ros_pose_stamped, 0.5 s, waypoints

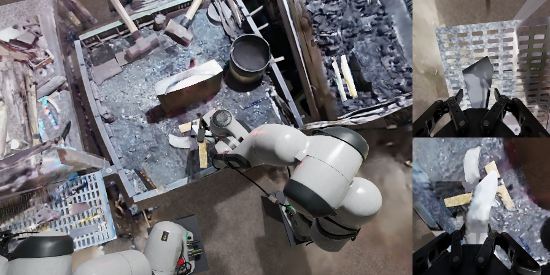R 396 -21 124, -1 0 -100, 92 -38 -1, 58. L 150 890 249, -1 0 -100, 100 -1 -1, 84. Camera 198 92 1304, 18 -5 -98, -25 -97 0
right_pose: {position: {x: 0.3958, y: -0.0206, z: 0.1244}, orientation: {x: -0.831, y: -0.556, z: 0.005, w: 0.001}}
right_gripper: {position: 0.0583}
left_pose: {position: {x: 0.1498, y: 0.8897, z: 0.2485}, orientation: {x: -0.709, y: -0.705, z: 0.003, w: 0.003}}
left_gripper: {position: 0.0840}

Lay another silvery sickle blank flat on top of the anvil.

right_pose: {position: {x: 0.3995, y: -0.0247, z: 0.1291}, orientation: {x: -0.831, y: -0.557, z: 0.002, w: 0.000}}
right_gripper: {position: 0.0181}
left_pose: {position: {x: 0.1495, y: 0.8899, z: 0.2485}, orientation: {x: -0.709, y: -0.705, z: 0.003, w: 0.003}}
left_gripper: {position: 0.0833}
